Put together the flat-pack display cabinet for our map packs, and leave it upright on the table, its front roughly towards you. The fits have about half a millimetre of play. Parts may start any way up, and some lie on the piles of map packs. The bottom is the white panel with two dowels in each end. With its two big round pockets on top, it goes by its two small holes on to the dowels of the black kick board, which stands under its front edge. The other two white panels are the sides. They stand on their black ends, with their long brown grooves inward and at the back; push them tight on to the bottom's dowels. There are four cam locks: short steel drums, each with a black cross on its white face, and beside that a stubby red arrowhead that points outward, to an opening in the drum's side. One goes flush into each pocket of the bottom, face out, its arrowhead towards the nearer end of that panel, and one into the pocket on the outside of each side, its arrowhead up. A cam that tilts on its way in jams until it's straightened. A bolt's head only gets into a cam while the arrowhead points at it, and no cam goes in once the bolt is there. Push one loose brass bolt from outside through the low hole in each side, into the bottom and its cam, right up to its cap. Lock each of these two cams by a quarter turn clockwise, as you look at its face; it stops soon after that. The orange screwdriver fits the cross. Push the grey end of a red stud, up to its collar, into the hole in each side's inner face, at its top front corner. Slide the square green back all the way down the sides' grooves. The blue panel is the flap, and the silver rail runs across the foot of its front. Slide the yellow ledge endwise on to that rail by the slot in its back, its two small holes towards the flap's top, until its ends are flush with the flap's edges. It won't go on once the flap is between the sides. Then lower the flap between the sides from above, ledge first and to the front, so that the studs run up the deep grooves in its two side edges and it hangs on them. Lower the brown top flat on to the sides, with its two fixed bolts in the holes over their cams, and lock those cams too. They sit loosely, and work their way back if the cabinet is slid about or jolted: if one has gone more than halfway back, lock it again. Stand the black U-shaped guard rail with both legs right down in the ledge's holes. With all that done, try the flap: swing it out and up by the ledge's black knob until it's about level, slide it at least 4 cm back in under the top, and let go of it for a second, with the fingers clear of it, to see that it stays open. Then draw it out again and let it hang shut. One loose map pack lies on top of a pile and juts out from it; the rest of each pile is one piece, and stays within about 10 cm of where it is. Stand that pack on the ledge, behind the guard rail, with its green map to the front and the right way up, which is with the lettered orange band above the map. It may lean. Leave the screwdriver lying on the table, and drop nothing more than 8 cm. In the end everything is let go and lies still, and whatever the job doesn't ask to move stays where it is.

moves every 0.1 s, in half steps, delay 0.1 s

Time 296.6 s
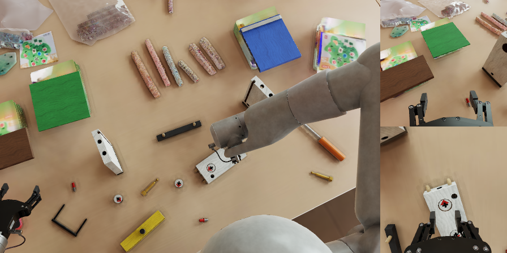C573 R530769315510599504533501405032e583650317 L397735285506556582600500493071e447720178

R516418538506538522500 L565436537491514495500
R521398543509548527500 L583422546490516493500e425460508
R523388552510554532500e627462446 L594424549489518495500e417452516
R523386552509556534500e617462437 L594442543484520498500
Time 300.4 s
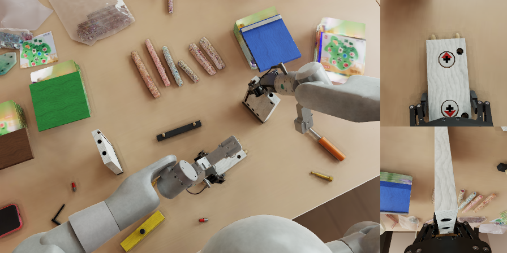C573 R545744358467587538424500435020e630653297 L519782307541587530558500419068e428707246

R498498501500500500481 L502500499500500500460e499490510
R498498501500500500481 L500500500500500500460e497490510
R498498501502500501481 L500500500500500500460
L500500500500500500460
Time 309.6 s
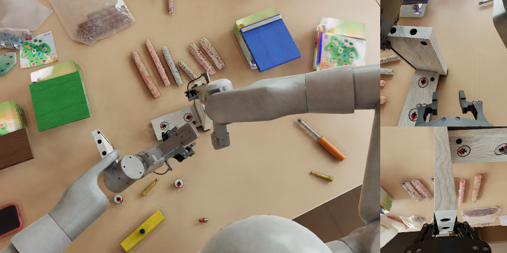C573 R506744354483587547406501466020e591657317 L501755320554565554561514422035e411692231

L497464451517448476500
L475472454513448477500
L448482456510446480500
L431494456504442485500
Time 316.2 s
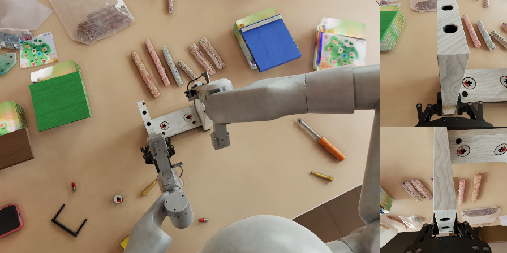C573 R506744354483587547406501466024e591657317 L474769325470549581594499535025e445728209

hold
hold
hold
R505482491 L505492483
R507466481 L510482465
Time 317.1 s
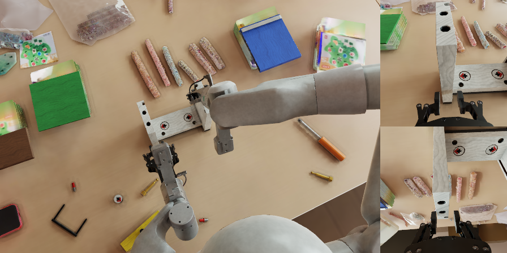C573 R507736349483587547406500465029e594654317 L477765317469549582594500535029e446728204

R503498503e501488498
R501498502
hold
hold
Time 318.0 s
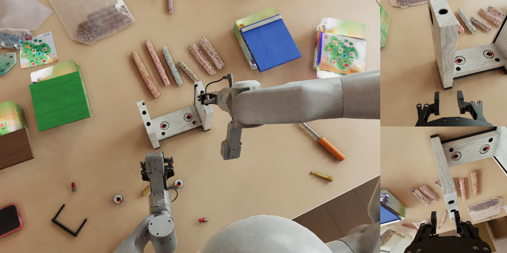C573 R516734343477589540403483483029e608654311 L476766309491555583599501510029e431717196

R592486459472544534500 L455512429483556508500e404370465
R590488461473546536500 L456514428481554507500
R592490461473546536500 L455512429481556507500
R595498458471546536500 L454510433483556508500
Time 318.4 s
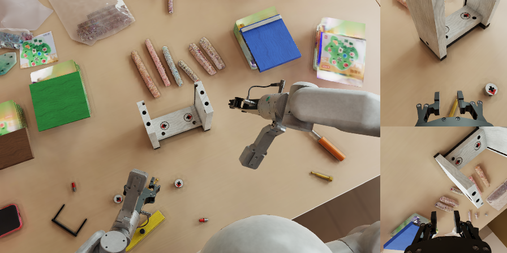C573 R533731334465589530411458519029e633658293 L469769293524566571594502467029e412691190

R594504460472546534500 L447512436485554510500
R592512459470546533500 L456510450488544507500
R590518459469546535500 L465508463490532506500
R592524459472546534500 L480502484497516503500
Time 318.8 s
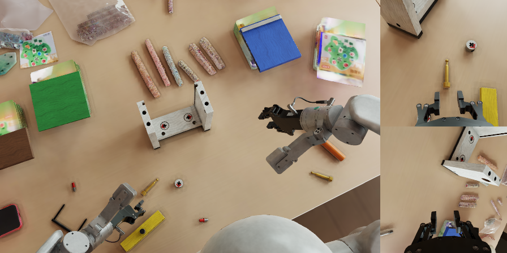C573 R551732325450583525436446554029e648661264 L462772280544574550576500434029e406675190

R593530457470546533500 L489500501
R593536457469546531500e497466383 L497500503
R596542460472546527500e490452408 L497498503
R599556451469542521500
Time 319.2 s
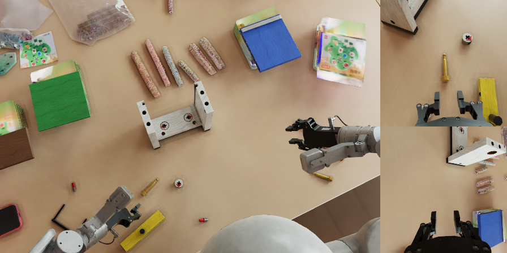C573 R567737317438574526471448580029e650659238 L461772279545575548573500431029e406674190

R597560448468540518500
R594562453469538514500
R593568455470536512500e497454512
R592574451469534508500e502454536
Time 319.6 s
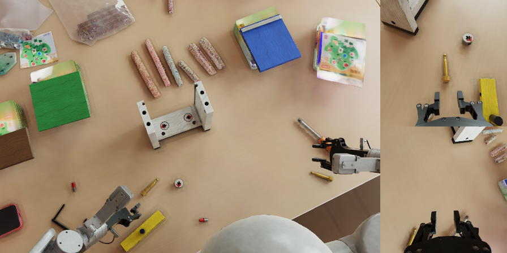C573 R586748308435571528502465593029e648653229 L460772279545575548573500431029e405674190

R595584441463530504500
R592582445465530505500
R591580448469530506500
R572564458476524506500e506496568
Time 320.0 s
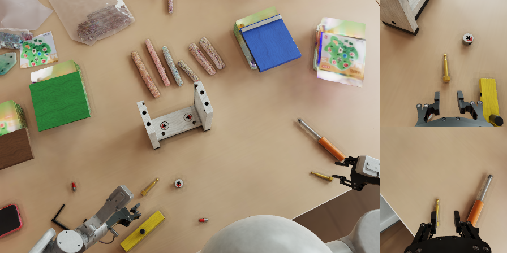C573 R605763298438573527527488596029e649648236 L460772279545575548573500431029e405674190

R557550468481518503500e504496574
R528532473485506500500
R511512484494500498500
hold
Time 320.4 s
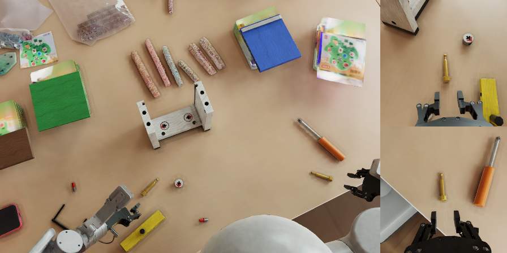C573 R614772293439575525537499593029e650648246 L460772279545575548573500431029e406674190

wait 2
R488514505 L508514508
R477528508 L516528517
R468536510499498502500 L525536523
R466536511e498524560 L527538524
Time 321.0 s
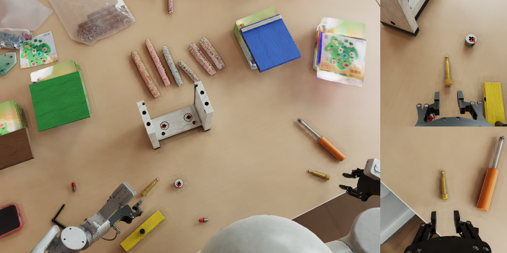C573 R611775293439575525537499593029e650650249 L462775282545575549573501431029e407679191

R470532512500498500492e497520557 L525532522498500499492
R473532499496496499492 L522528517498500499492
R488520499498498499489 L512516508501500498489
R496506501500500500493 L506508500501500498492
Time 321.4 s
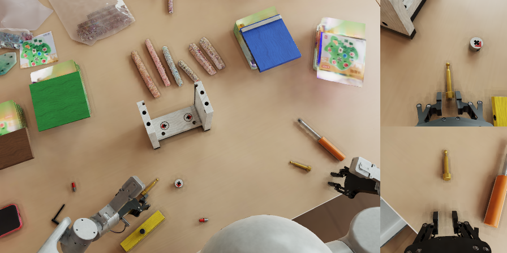C573 R605781296438575524535499594021e650654258 L466781286545575548573500432021e409689193

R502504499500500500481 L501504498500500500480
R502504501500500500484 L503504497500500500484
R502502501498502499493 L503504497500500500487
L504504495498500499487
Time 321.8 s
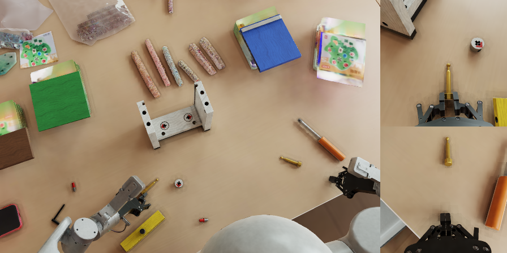C573 R605782296438575524535499594000e650655259 L466782287545575549573500432013e409689194

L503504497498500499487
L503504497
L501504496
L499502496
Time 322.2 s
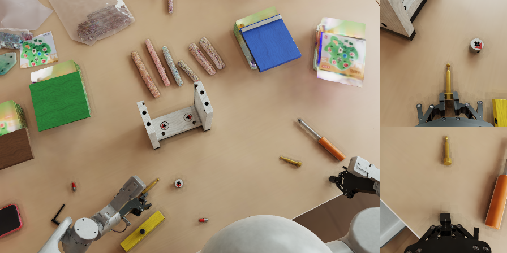C573 R605782296438575524536500593000e650654258 L466782287545574549573500432013e409690194

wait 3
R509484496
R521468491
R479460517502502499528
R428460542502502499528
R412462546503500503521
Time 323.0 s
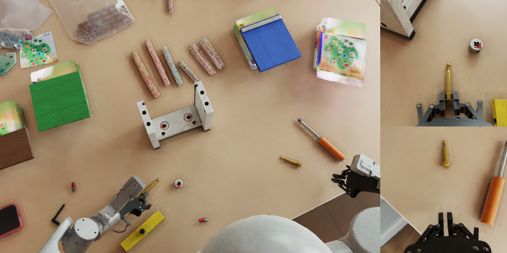C573 R603776297440576524537500593014e650651254 L467782287546574549573500432013e409689194

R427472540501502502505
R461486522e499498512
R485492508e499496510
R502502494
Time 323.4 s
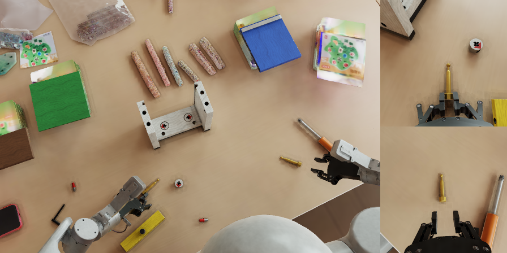C573 R591771304439575525538499593027e650651254 L467782287546575549573500432013e409689194

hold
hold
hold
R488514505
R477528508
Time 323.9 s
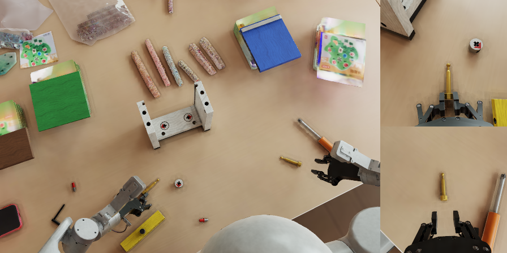C573 R591772304439575525538499593027e650651255 L467782287546575549573500432013e409689194

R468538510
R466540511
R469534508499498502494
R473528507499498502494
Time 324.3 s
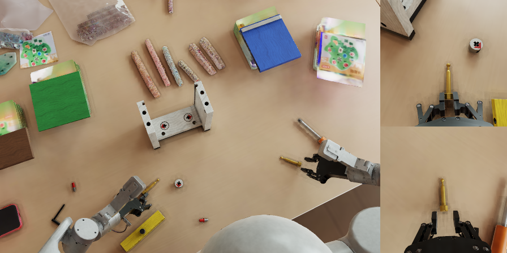C573 R585779306439575525538499593026e649656262 L467782287546575549573500432013e409689194

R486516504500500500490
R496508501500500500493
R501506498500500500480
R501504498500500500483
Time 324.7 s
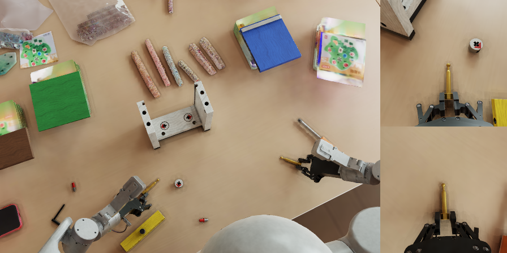C573 R583781307438574525537499593015e648659266 L467782286546575549573500432013e409689194

R501502498500500500487
R502502499501500498487
R502502499499500498487
hold
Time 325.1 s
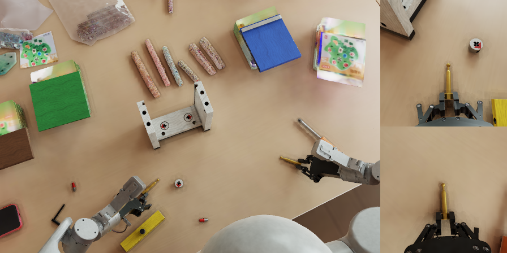C573 R583782307438574526537499593014e648659266 L467782286546575549573500432013e409689193

hold
hold
R502484499 L500484500
R501464498 L500468500
R490438514501496502490 L497442512506504502490
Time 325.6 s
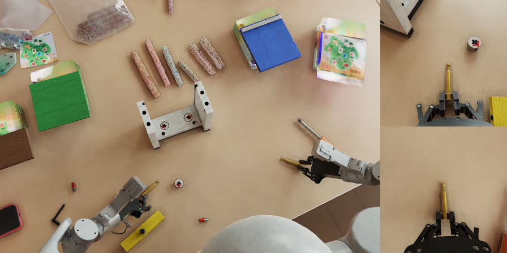C573 R583780306439575524537500593013e649658264 L466781285545576547573499432013e409688193

R480424526503490503490 L496420524510506503490
R455434556505474504490 L485442546517512507490
R433446577503460505490 L480472565525518509490
R420464588505458505490 L468498609538530513490
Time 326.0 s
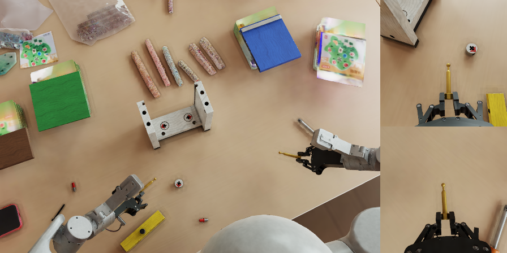C573 R578768312435575515524502597013e649656261 L464772288546575548568505427013e407684194

R416478585505462505490 L457510646548542520490
R403496581503462505490 L457512646547538519490
R390508588503462505490 L464508631541534516490e535578576
R383522586503466505490 L472504602532526511490e534560565
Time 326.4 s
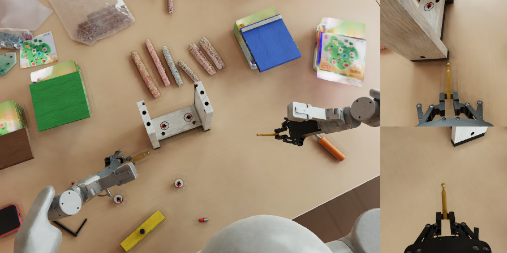C573 R561766328432573497496501600013e642667279 L456777312551567555542536417013e411697205

R381530583503468505490e401584603 L478494585526518505490
R384536576501470504490e386588589 L488490551515510504490
R386542568498474506490 L499486525506502500490
R409534552499478504490 L504486509
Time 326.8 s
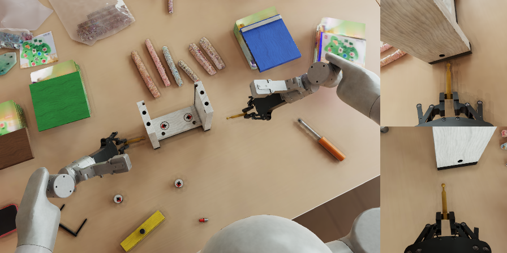C573 R540773345432571482474500597013e622682300 L452779324554562557531549418013e416705214

R423520545501482502490 L503486511
R458508526501490502490 L503486511
R479498509 L503486511
R498496501 L504488509
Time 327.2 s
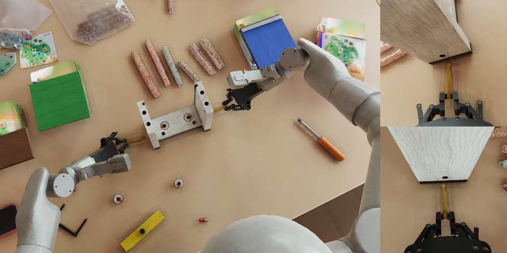C573 R528778352434571475465500594013e604689308 L452779324554562557531549418013e416705215

R498494501 L502492507
R498494501 L501496502
hold
hold
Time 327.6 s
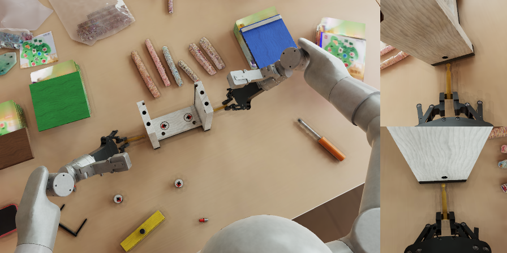C573 R528777352433570475465499593013e604689308 L452778325554561558531549419013e416705215

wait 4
R496498501501502498506 L502498501500496500506
R491498502 L505498504500492500500
R490498499 L504500501501492498500
R490502497 L504500501501490498500
R488502497 L506502502498494499500
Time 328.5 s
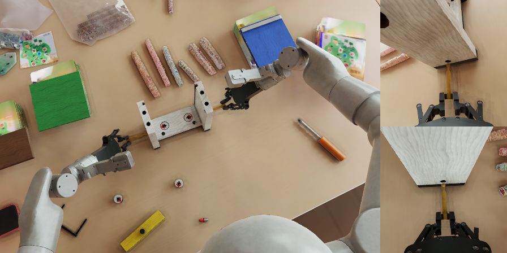C573 R526776352433570476465500594014e604689308 L453777326552560561535550421014e416705214

R488502497 L510502501
R485502494 L510502503
R481502493 L511500505
R474502491 L517500507
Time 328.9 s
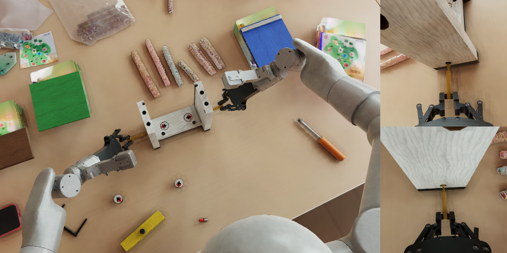C573 R524777351434571476465500594014e604689308 L455777326552560561536549421013e416706214

R472502490 L521500508
R483500493 L526500509
R495500496 L528500512
L519500507
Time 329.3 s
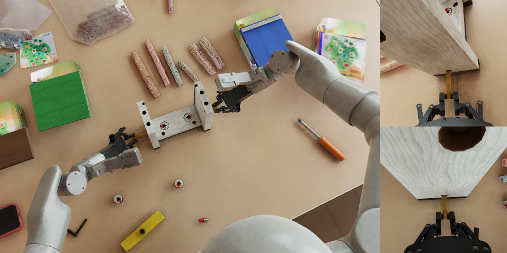C573 R520776350434571476465500594014e603689309 L459777328551560561536549421014e417707215

L506498502
hold
hold
R487500496 L513500506499500502500
R475500491501500496500 L526498511499500504500
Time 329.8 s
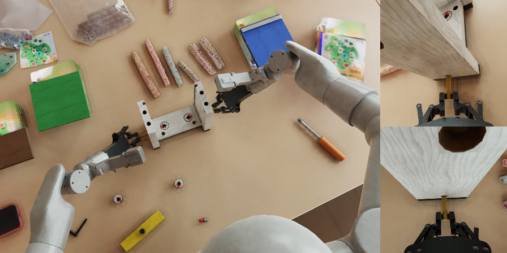C573 R519776350434571476465500594014e603689309 L460777328551561561536549421014e418708216

R472500490 L532498513
R472500490 L528498510
R476500489 L523500508
R480500490 L521500508
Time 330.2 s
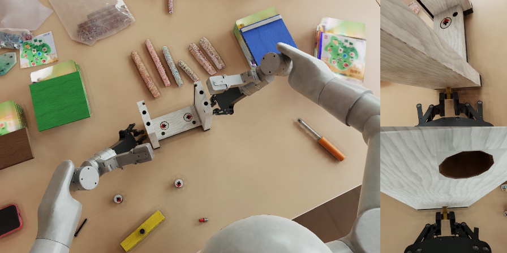C573 R515777348435572476466500594014e601689309 L465777330550562560536549420014e419709217

R489500495 L513500506
R494500498 L506500502
hold
hold
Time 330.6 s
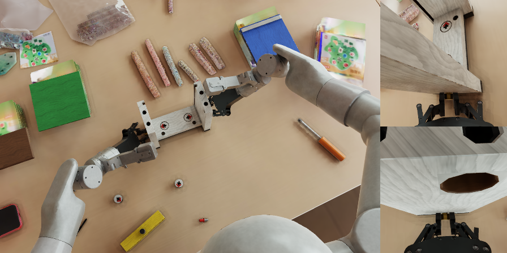C573 R513777347435572476465500594014e601689309 L467777331551562560536549420014e420710218

hold
R498500499500500500514
R498500499500500500509
R499500498500500500505
hold
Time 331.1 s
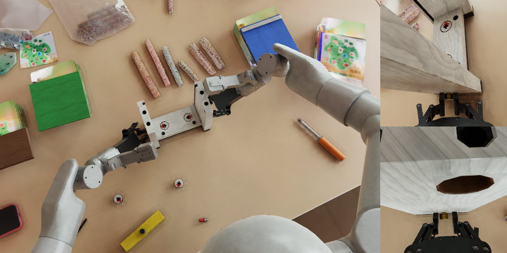C573 R513777348435572477466499594022e601689309 L467777331550562560536549420014e420710218

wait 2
R508490500
R515482504
R520478510
R525476515
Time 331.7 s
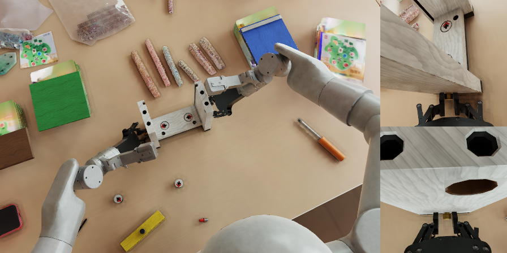C573 R514775347435572475465500594022e602688309 L467777331550562561536549420014e420710218

R519486514
R512494510
R507500506
R506500508
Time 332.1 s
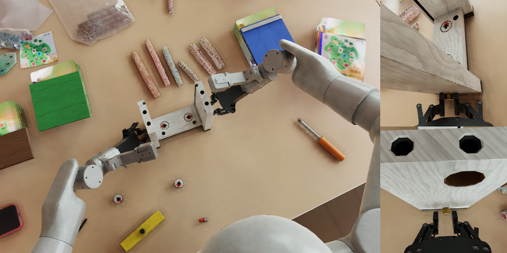C573 R516772348435572476465500594022e604687309 L467777331550562561536549420014e420710218

R506500508
R505500505
R503500503
R503500503
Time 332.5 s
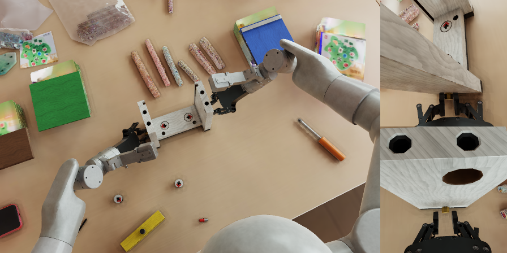C573 R516772348435572476465500594022e604687309 L467777331550562561536549420014e420710218

hold
hold
hold
R509500498500504500513
R516500494499508502513
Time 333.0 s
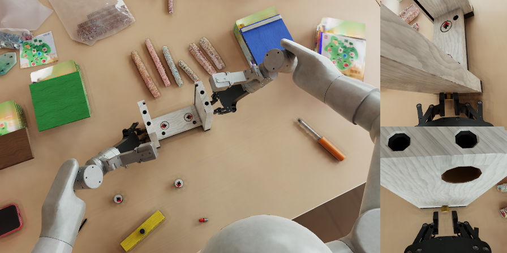C573 R517772348435572477466500594024e607686308 L467777331550562561536549420014e420710218

R573500470501526504509
R629502447501542504500
R661508435499546504500
R655508435499544504500
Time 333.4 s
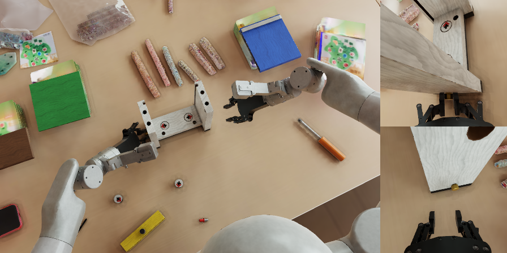C573 R532771343428569493487497599034e625681297 L467777331550562561536549420014e420710218

R642508436499542504500
R637508439497540503500e570442403
R631508439497538503500
R634512437498540501500
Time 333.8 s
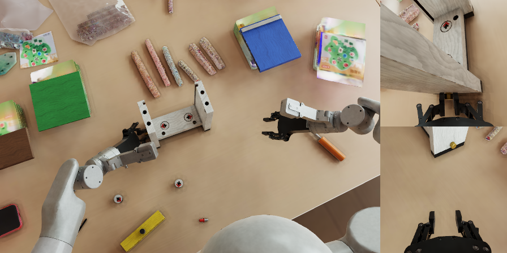C573 R560770332426565516517496598034e643670278 L467777331550562561536549420014e420710218

R634512436498540501500
R632508437497538503500
R639508435497540503500
R645508434497544503500
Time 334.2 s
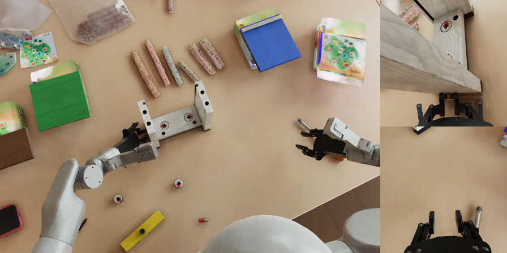C573 R586771322431562537545497589034e648658267 L467777331550562561536549420014e420710218

R650510430497546503500
R650510430498546501500
R597512450496530501500
R543514472496514499500
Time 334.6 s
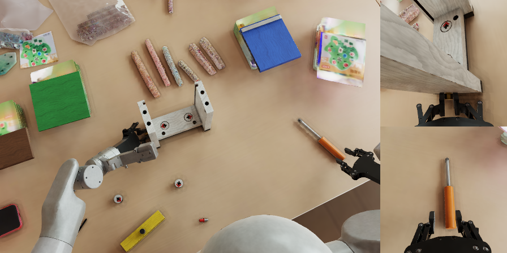C573 R614771310444560557571499570034e648653265 L467777331550562561536549420014e420710218

R508506492
R502504494
hold
hold
